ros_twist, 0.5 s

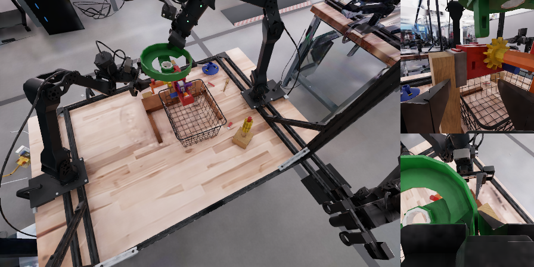R 160 -89 334, 27 53 -80, 84 -54 -7, 4. L 180 -6 195, -51 -86 3, -86 51 0, 57. Camera -445 102 774, 44 -23 -87, -46 -89 1

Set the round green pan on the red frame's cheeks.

right_twist: {linear: {x: 0.013, y: -0.045, z: 0.007}, angular: {x: -0.23, y: -0.02, z: 0.23}}
right_gripper: {position: 0.000}
left_twist: {linear: {x: 0.000, y: 0.000, z: 0.000}, angular: {x: 0.00, y: 0.00, z: 0.00}}
left_gripper: {position: 0.058}
